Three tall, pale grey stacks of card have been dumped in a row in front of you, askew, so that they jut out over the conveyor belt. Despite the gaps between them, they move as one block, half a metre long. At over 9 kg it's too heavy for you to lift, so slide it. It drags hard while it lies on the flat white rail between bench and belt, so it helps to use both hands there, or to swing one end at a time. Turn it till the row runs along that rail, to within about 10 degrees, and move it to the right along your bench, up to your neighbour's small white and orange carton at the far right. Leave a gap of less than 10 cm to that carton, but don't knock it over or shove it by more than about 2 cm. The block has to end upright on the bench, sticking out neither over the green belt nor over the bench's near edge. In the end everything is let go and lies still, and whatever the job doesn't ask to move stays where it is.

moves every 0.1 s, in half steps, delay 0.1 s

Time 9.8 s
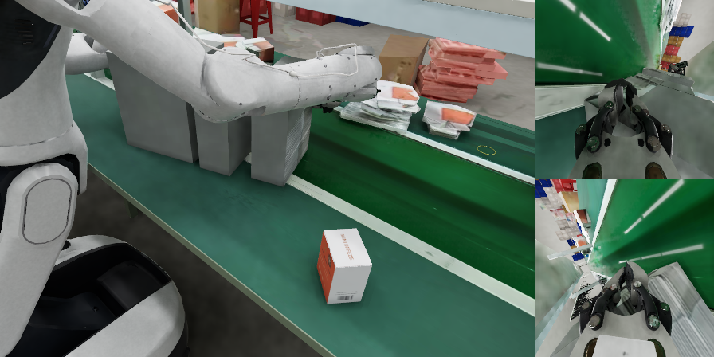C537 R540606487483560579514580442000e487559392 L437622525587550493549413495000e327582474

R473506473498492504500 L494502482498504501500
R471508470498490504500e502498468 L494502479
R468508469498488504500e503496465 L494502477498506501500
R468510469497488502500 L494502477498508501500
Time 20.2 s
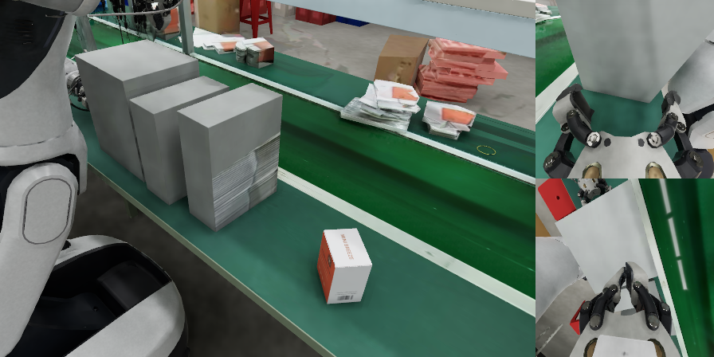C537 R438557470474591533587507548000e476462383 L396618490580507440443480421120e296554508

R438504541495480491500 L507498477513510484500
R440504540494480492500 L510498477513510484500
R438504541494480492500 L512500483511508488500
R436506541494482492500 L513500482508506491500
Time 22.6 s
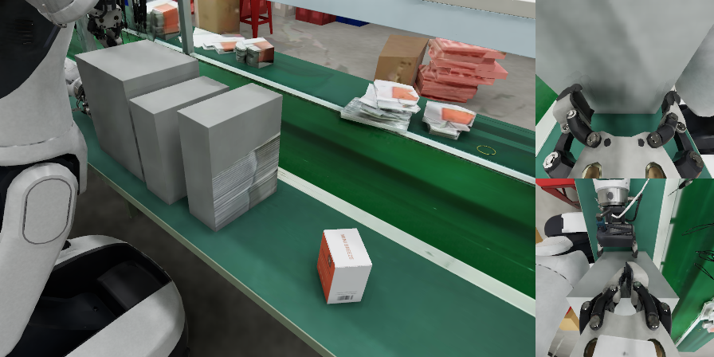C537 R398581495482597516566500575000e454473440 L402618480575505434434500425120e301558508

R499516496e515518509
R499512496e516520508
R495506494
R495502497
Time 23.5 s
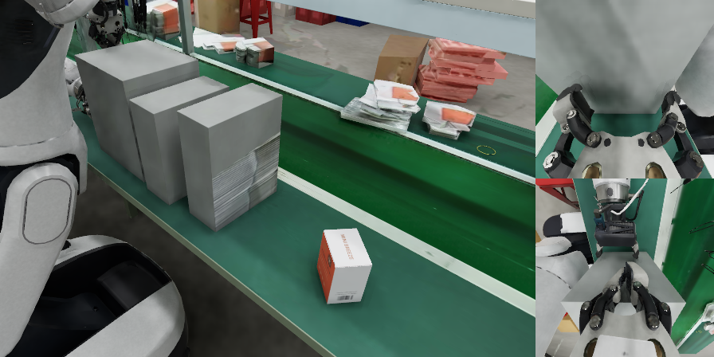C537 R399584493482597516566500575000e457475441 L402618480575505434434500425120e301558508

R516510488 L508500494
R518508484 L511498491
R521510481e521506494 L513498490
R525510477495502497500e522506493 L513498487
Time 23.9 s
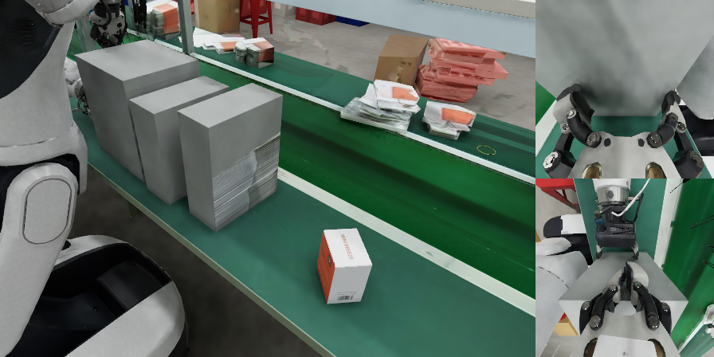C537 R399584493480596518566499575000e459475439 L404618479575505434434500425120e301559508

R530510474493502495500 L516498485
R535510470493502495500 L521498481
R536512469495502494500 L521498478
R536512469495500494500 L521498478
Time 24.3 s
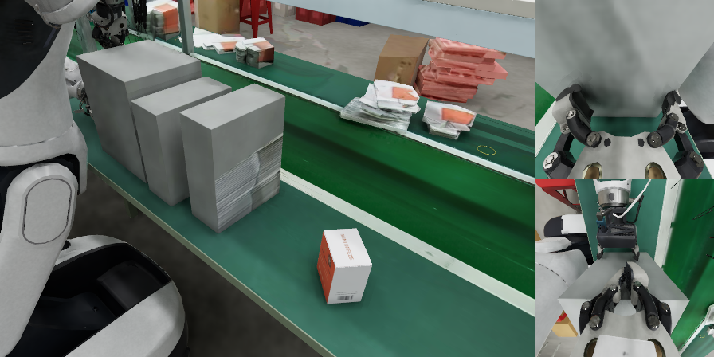C537 R401584491479596519566500575000e462475438 L406618477575506434434500425121e302560507

R536512469493500495500 L521498478
R538512467493502495500 L521496478
R539512469493502495500 L521496478
R536512469493502495500 L520496477
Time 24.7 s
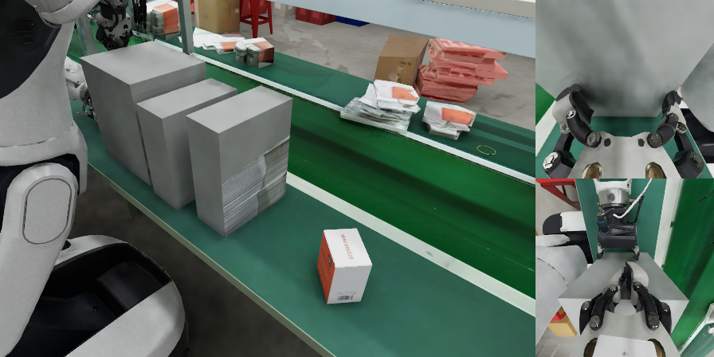C537 R405583488479596519565500576000e465474435 L410618474575506435434500425121e304562506

R536512469495502494500 L520496477
R538514467495500494500 L521496475
R538512467493500495500 L521496475
R538512467493502495500 L520494477
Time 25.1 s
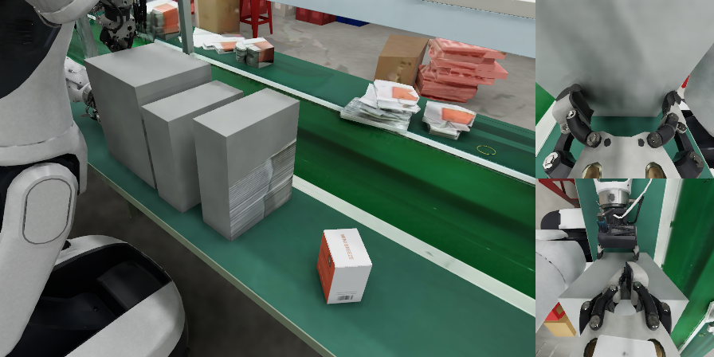C537 R409583485479596519565500576000e467473431 L414619471575506435435500424121e305564505

R536512469493502495500 L520494477
R536512469493502495500 L520494477
R538512467495502494500 L521494475
R538512467495502494500 L520494474
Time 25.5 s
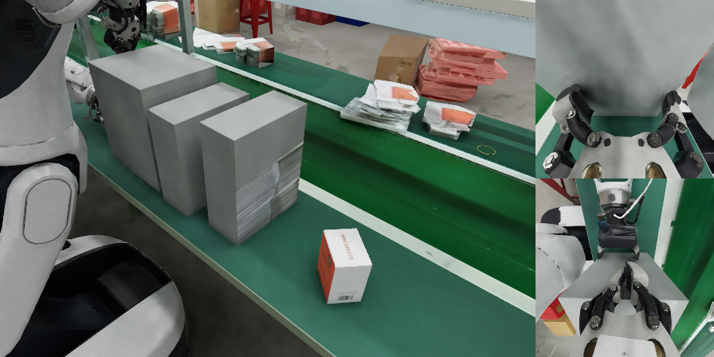C537 R411583482478596519565500576000e470472429 L417619469576506435435500424121e307565504

R538512467492502493500 L519494475
R536512469493502495500 L520494477
R536512469493502495500 L520492477
R538512467493502495500 L521492475499500498500
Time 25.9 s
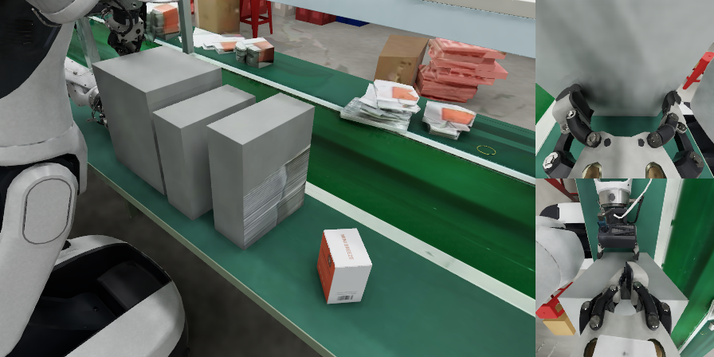C537 R415583479479596519565500576000e472472426 L420619465576506435435500424121e309567503

R536512469493502495500 L520494477
R538512467495502494500 L521492475
R536514469495502494500 L519494475
R536514469493502495500e518504481 L519494475
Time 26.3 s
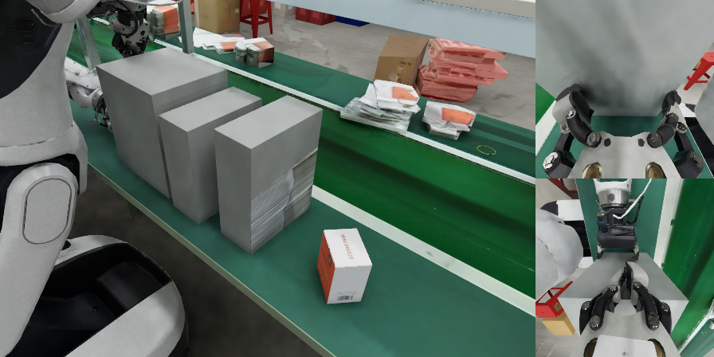C537 R418583476479596519565499576000e474471422 L424619463576507435435500424121e311569501

R536512469493502495500e519506479 L519494475
R538512467492502493500 L520492474
R537512466492502493500 L520492474
R537512466492502493500 L520494474
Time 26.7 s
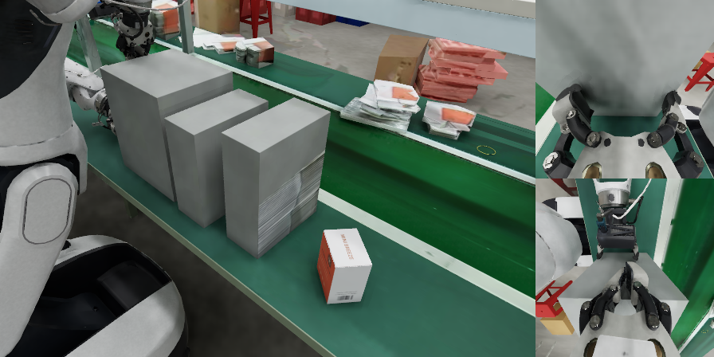C537 R422584473479596519564499577000e477471418 L427619459576507435435500424121e313571500

R538512467493502495500 L521494475
R536512469493502495500 L520494477
R533512471493504495500 L517494479e508512484
R530512474493502495500 L513494482e505510483
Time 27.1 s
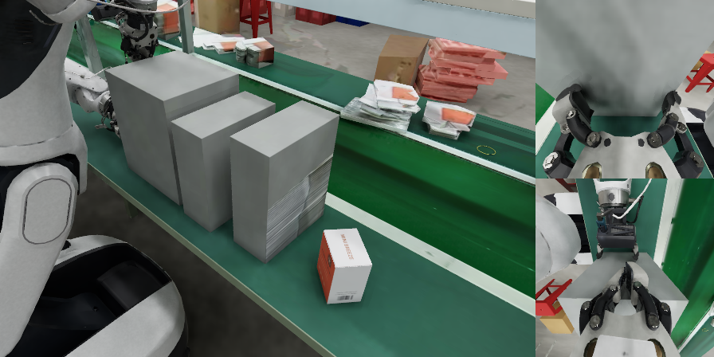C537 R425584470479596519564499577000e479471415 L430619457576506435435500424121e315572498

R527512473493502495500 L512492483
R529512475493502495500 L512494483
R527512473493502495500 L512494483
R524512476493502495500 L509494485
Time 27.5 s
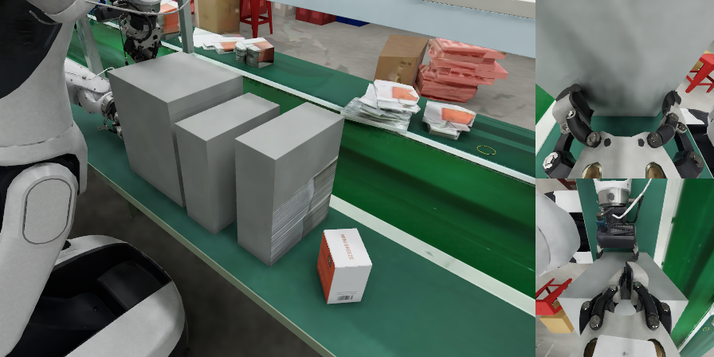C537 R428584469479596518564499577000e480471412 L433619455576506435435500424121e316574496

R521512478493502495500 L506494488
R518512481493502495500 L503494490
R516510482493502495500 L501494492
R516510482493502495500 L501494492
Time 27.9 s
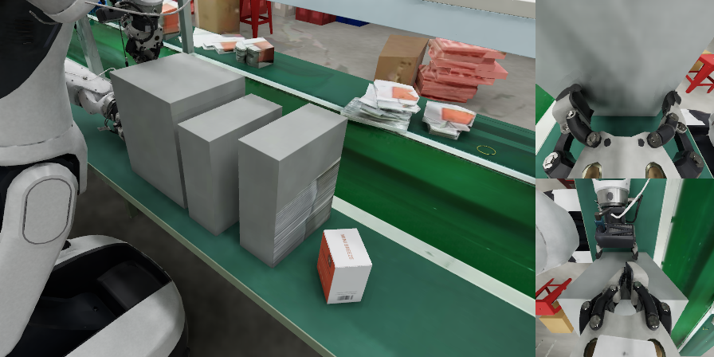C537 R429584468479596519564499577000e480471411 L433619454576506435435500424121e317574496

R513510482493502495500 L501494492
R513510482493502495500 L502494493
R513510482493502495500 L501496494
R513510482495500497500 L501496494
R513510482495500497500 L501494494
R513510482493502495500 L501494494
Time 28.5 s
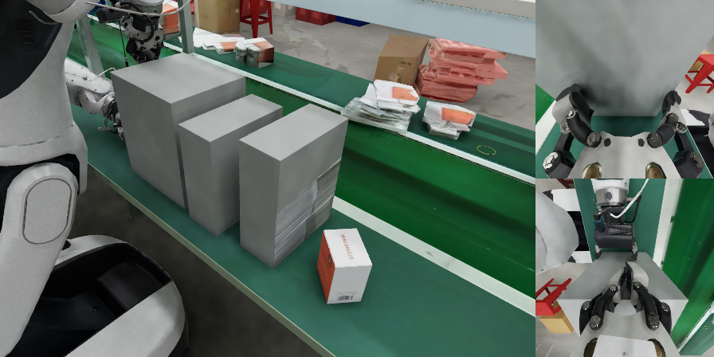C537 R429584468479596519564499576000e480471411 L433619454576506435435500424121e317574496

R513510482493502495500 L501496494
R513510482493500495500 L501496494
R513510482492500496500 L501496494
R512510483492502496500 L502496496
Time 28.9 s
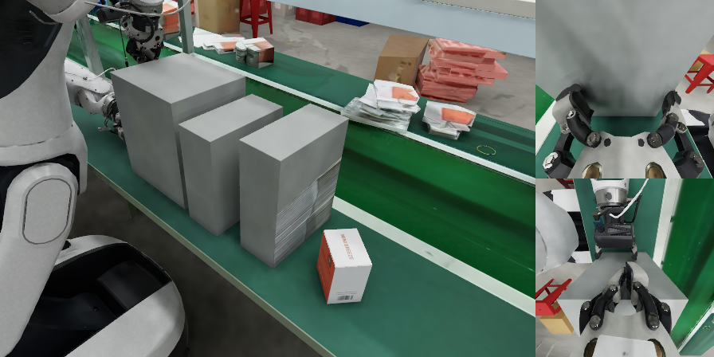C537 R429584468479596519564499577000e480471411 L433619454576506435435500424121e317574496

R512510483493502495500 L500496497
R512510483493500495500 L500496497
R512510483495500497500 L500496497
R512510483495500497500 L500496497
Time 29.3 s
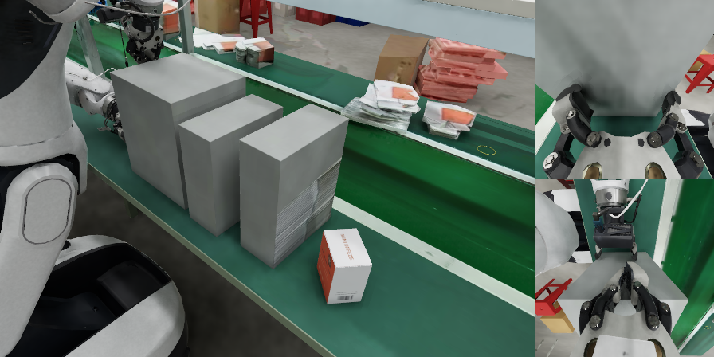C537 R429584468479596519565499576000e480471411 L433618454576506435435500424121e317574496

R512510483493502495500 L500496497
R512510483493502495500 L500496497
R512510483495500497500 L500498497
R512510483495500497500 L500498497
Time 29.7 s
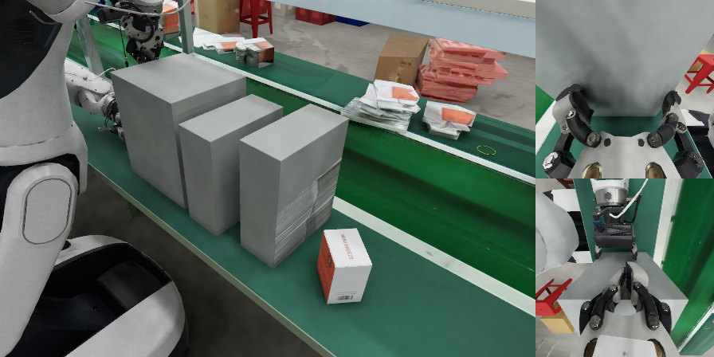C537 R429584468480596519565499576000e480471411 L433618453576506435435500424121e317574496

R512510483495502497500 L500496497
R512510483493502495500
R512510483493502495500
R498502494493500498500 L488498507
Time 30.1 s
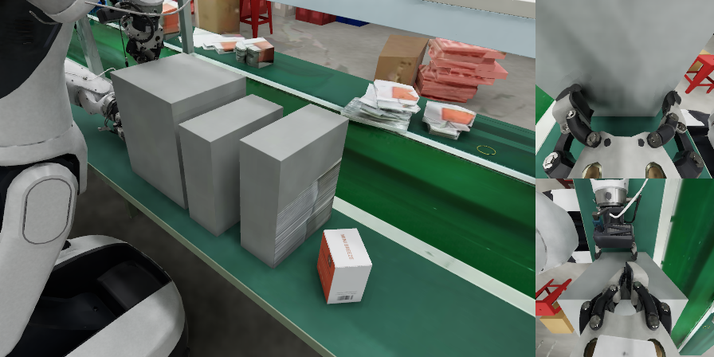C537 R429584468480596519565499576000e480471411 L433618453576506435435500424121e317574496

R483496508493500498500 L478496517
R480470513495500497540 L464488531
R482444516499498498540 L452486546
R497422518503498500540 L456468548
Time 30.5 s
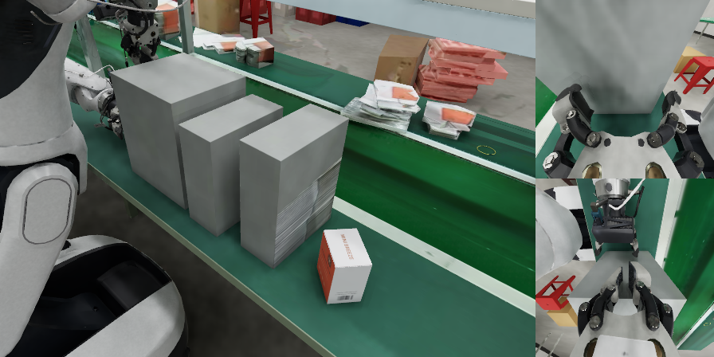C537 R427581469481597514565501576020e478469412 L429615456575504434434500425121e313572498

R507410515504500499540 L463456540
R513410513504502499540 L474446528
R513414510504500499540 L482444522
R509448508503500500540e505496471 L491466515
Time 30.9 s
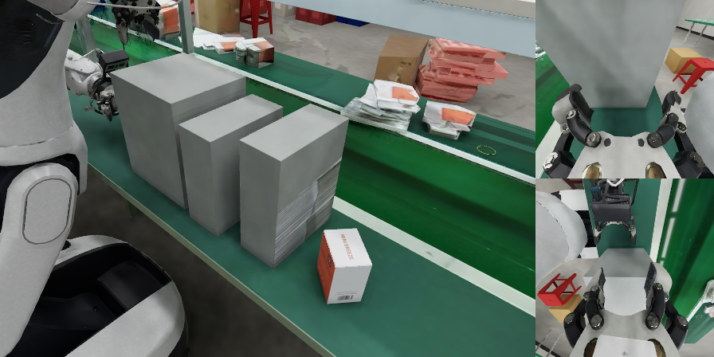C537 R428562470481597515565501576086e477464404 L422603461575504434434499425121e305565502

R503480508503500500534e505504491 L496494511
R498498501500500500519 L496508508
R499500498500500500506 L496508508
L497508510
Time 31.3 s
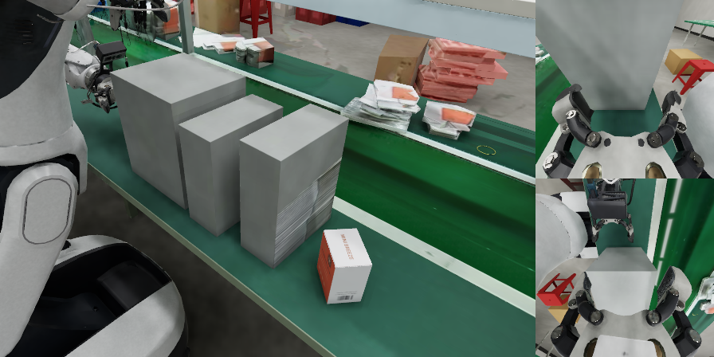C537 R428560471482597516565500576120e477464401 L422601462575504434434500425121e303564503

L497508510
L499506508
L499504506
L500502503
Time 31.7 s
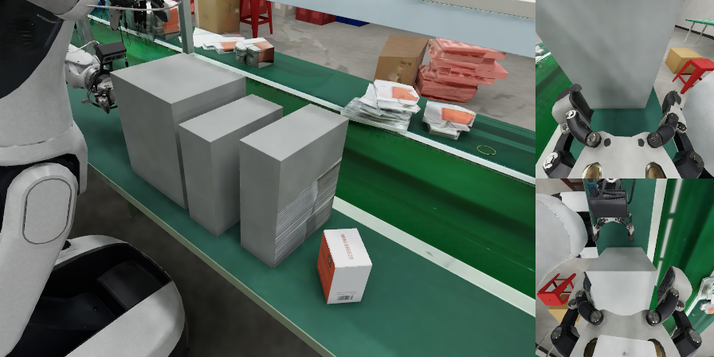C537 R428560471482597516565500576120e477464401 L422602463575505434434500425121e303564503

hold
hold
hold
hold
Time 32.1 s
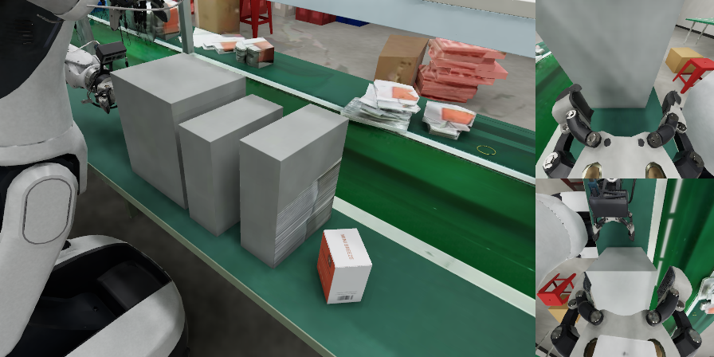C537 R428560471481597516565500576120e477464401 L422602463575505435434500425121e303564503

hold
hold
hold
hold
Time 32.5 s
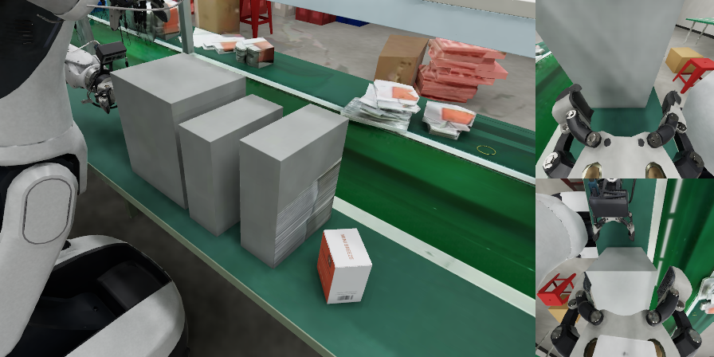C537 R428560471481597516565500576120e477464401 L422602463575505435434500424121e303564503

hold
hold
hold
hold
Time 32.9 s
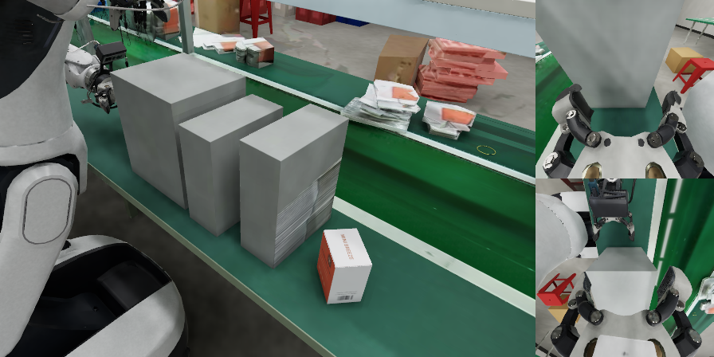C537 R428560471481597516565500576120e477464401 L422602463575505435434500424121e303564503

done
